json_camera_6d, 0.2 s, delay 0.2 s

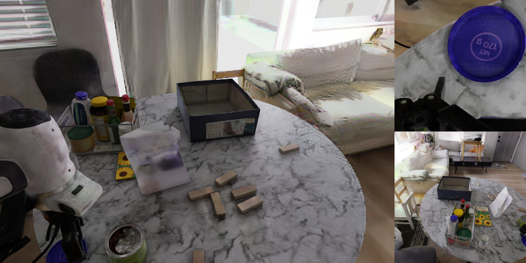R -271 258 578, -1 82 57, -41 -52 75, 88. Camera 571, 1 -82 -57
{"arm": {"position": [-0.271, 0.258, 0.578], "rotation": [-0.914, 0.224, -0.338, -0.405, -0.521, 0.751], "gripper": 0.088}}

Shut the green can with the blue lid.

{"arm": {"position": [-0.273, 0.274, 0.589], "rotation": [-0.917, 0.218, -0.335, -0.400, -0.519, 0.755], "gripper": 0.088}}
